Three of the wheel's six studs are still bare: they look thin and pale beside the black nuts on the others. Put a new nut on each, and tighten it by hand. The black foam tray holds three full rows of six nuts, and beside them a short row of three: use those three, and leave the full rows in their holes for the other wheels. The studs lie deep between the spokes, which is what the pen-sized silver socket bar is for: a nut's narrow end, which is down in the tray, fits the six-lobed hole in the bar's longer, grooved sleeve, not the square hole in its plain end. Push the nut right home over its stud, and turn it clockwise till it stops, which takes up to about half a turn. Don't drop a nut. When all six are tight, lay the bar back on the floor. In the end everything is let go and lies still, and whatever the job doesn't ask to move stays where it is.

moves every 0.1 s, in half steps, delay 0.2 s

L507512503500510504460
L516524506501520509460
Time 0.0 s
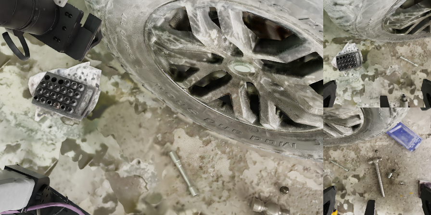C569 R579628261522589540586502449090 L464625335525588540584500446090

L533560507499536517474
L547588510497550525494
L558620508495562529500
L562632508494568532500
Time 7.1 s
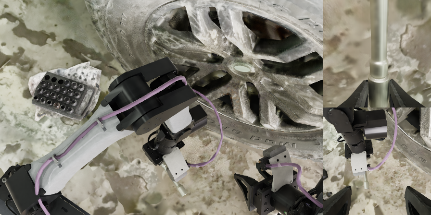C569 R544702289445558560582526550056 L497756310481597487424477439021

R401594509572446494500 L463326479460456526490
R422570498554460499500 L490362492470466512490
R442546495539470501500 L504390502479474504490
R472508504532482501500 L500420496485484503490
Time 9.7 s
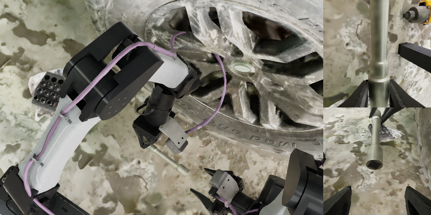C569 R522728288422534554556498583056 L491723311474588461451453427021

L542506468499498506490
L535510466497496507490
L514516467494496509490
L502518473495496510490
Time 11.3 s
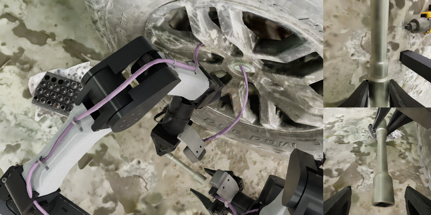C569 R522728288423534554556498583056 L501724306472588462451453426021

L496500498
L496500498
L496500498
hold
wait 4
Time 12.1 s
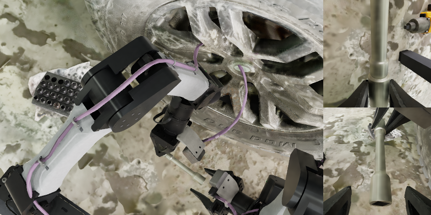C569 R523728288423534554556498583056 L500724305472588461452452426021

hold
L500500500499502498490
R500500500500500500460
R500500500500500500460
R500500500500500500463
R500500500500500500480
R500500500500500500480
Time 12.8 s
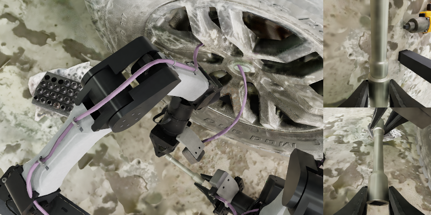C569 R523728288423534554556498583021 L500724305472588461452452427021

R500500500500500500480
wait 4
L503500501501502497525
L503500501501502497525
L501500502502500499521
R498490504 L499502506
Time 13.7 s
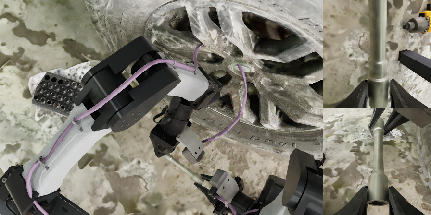C569 R523729288424536554557499582021 L500724305472588460450452428043

R498486504505496504490 L499502506
R498486504507496503490 L499500506
R497486502505496504490 L497490509505496504500
R496486505507496503490 L495480515504494507500
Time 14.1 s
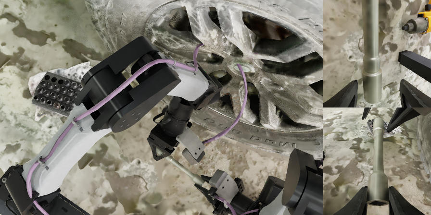C569 R523729288424537554558500582021 L500724304473587460450451429044

R498486504507496503490 L495464537517480508481
R498486504507498503490 L496450557531466508481
R499488506 L474448581550436508489
R502492506 L445454588562410512500
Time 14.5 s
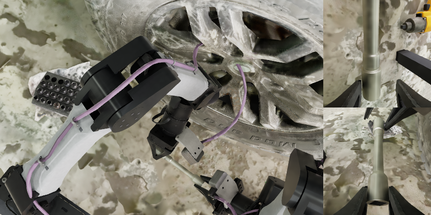C569 R522729288423536553557501582021 L499722305472588461454452426031

R500494504 L403482579563388517500
R500496504 L389508576561376518500
R501498502 L385532576555366515500
R501498502 L390544585551362512500
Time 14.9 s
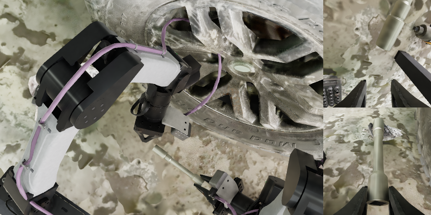C569 R522728288423534553556499583021 L487715314479594472493471405025

L398554597547358510500
L401556604544358510500
L401560612541356509500
L397568609538356511500
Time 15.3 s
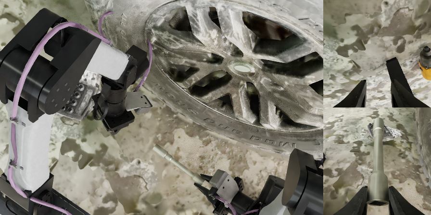C569 R523728288423534554557499582021 L466721322486596477560489421025

L390580606532356513500
L388582607529358515500
L389580624531362518500
L392578639536366522500
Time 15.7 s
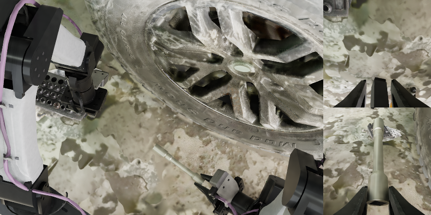C569 R523728288423534554557499582021 L448731335496598482598501481025

L396578641536372527500
L397580635536376529500
L400582636536382529500
L400580636538384530500
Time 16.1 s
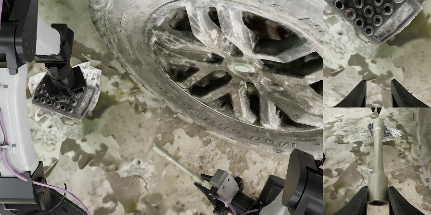C569 R523728288423534554557499582021 L431745356495600493585508553025

L411580624539400527500
L420580609537414524500
L441576574526440519500
L454574551520460516500
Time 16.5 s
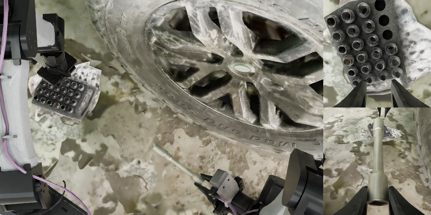C569 R523728288423534554557499582021 L419757375485599503549504587025

L469558525510476512500
L475544513508486512500
L478526510506490510500
L478516510506492510500
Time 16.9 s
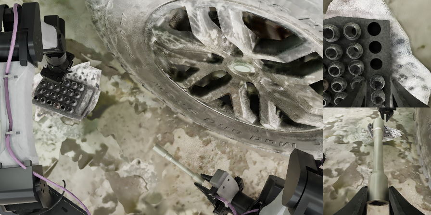C569 R523728288423534554557499582021 L416766379482598506536501593025

L478512514506494510500
L478512514506494510500
L477512512506494510500
L482512505505494508500
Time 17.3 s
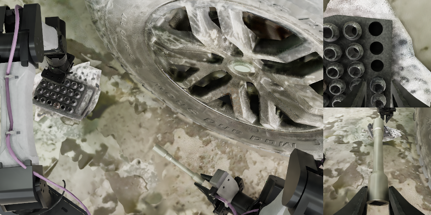C569 R523728288423534554557499582021 L416767380481598506535501594025

L487508501503496505500
L492504503
hold
hold
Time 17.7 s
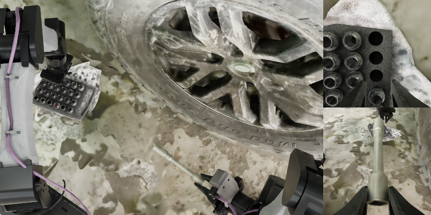C569 R523728288423534554557499582021 L413768380478597507533500594025

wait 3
L506502501
L509506503
L511512502
L514518500
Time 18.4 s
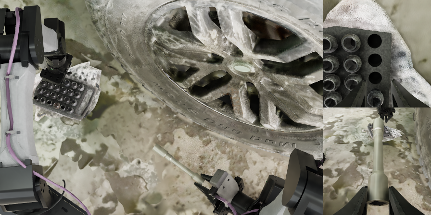C569 R523728288423534554557499582021 L413768381477597508533500595025

L517522494
L521522491
L525516491
L529508493
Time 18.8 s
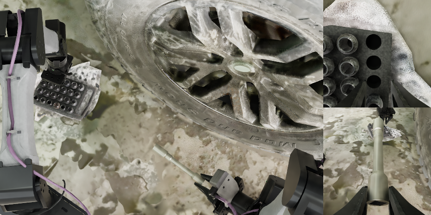C569 R523728288423534554557499582021 L413772380477597507531500595025

L524502497
L520500494500504500500
L514502489
L511500488
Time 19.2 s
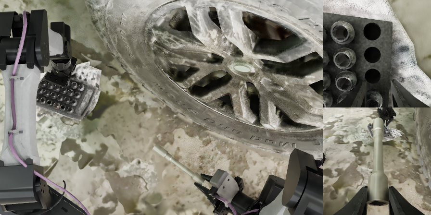C569 R523728288423534554557499582021 L416773380477597508532499595025

L511500491
L509498492
L509498492
L509498492
L508498495
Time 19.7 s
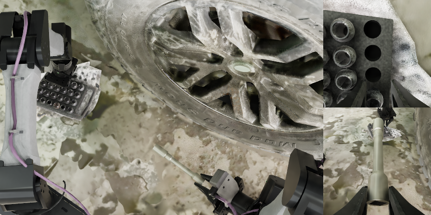C569 R523728288423534554557499582021 L416773380477597508532499595025

L506496498
L502494503
L499494503
L499494506
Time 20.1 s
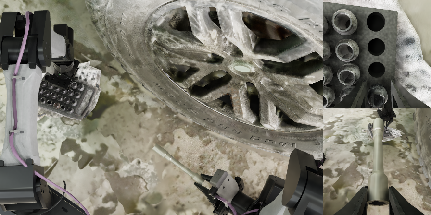C569 R523728288423534554557499582021 L418774378478597507533501594025

L499494506
L499494506
L499494506
L499494506
L499494506
L502494506
L503492505503498501500
L508492502
L514494500
L516496499
L514496500502500499500
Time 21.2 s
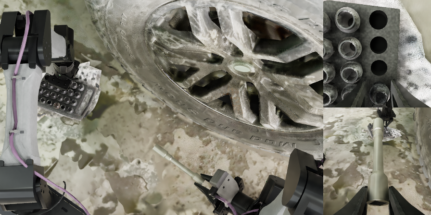C569 R523728288423534554557499582021 L418773377477597507533501594025

L508496502
L503494505
L502498506
L502502506
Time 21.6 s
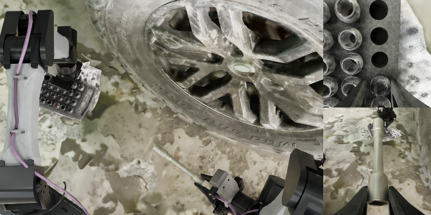C569 R523728288423534554557499582021 L420773377477597507534501594025

L502502506
L503502505
L503502505503498501475
L502502506503498501475
L502502503502498499480
L502502503500498500480
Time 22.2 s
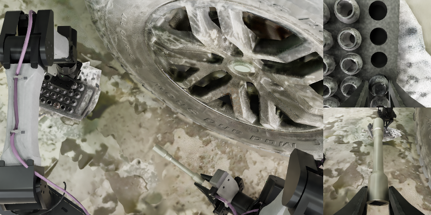C569 R523728288423534554557499582021 L420773377477597507534501594020

L502502503500498500480
L502502503
hold
L501498497
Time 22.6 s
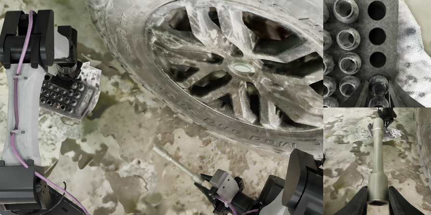C569 R523728288423534554557499582021 L420773377477597508533500594021

L499494491
L502474484493504497490
L506456480490508492490
L524430463480528472490
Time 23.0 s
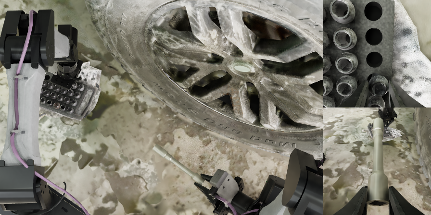C569 R523728288423534554557499582021 L420773377477597508533500594021

L544414450471546455490
L565404420465568427490
L573400396463582405490
L580394373471588388490
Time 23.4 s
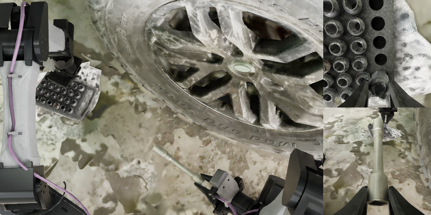C569 R523728288423534554557499582021 L424763374489599502545503589021

L587388361479590375490
R480496520488502508490 L594380354494584368490
R461490539478506514490 L601370357506576365490
R406484558472496520490 L602360359517562363490
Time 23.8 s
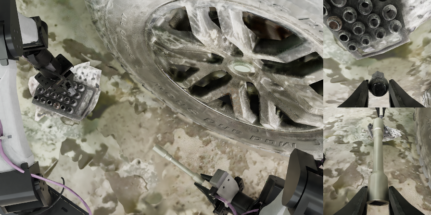C569 R522728288423534554557499582021 L430749360532593485573486567021

R369478570474490522490 L600352367524550363490
R377480560484488515490 L595360382526532374490
R401488542489492509490 L592374391522516383490
R455498526493502504490 L585406403510504405490
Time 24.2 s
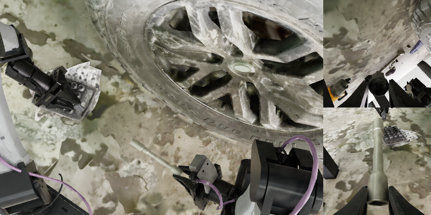C569 R505726294415532542548515586021 L441733341572563471569440541021

R492504524498508501490 L576430415500496426490
R507506522502510499490 L559448443495492451490
R507506519503508498490 L544458465493490467490
R508508516505508497490 L530468483490490478490
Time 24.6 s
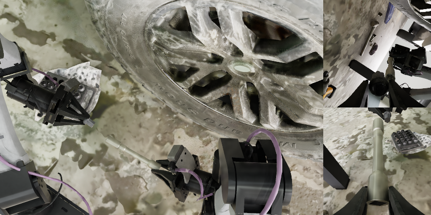C569 R495724296412531536543522588021 L452722325589531467541414530021

R508508516507508496490 L524472489489490483490
R506508513505506497490 L518474491487490484490
R504508507 L517476489486490485490
R502504503 L517476489486490485490
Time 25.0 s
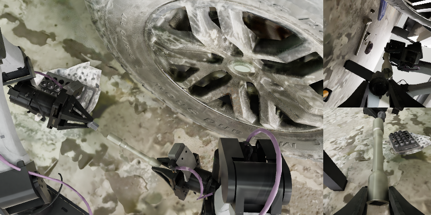C569 R496724298413531538545521587021 L454721325590528467538412528021

L517476489484490486490
L514480489485492488490
L510486494490494492490
L505490497495496496490
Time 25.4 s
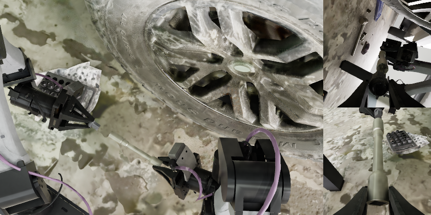C569 R496725298413531539546520586021 L455720324592524469534411531021

L502494499
hold
hold
hold
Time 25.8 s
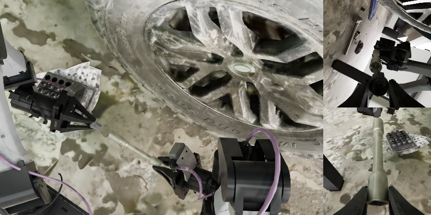C569 R496725298413531539546520586021 L456718323593520470530412536021

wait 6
L501500502517504494490
L504498502532504487490
L507500500549506476490
L513502499559504467490
L518508495552504466490
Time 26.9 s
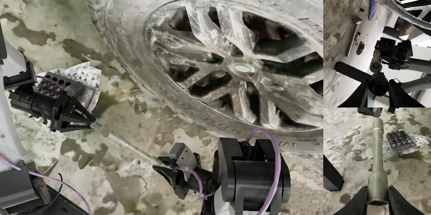C569 R496725298414531539546520586021 L456718323593520471528407524021

L522512490543502470490
L524508489528500480490
L522504490516498487490
L519502493506498491490
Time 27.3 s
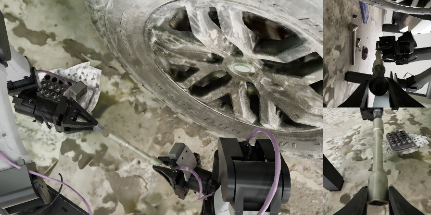C569 R496725298414531539546520586021 L458719322595514472516401504021

L516502492501498494490
L510504494
L507504493
L504506495
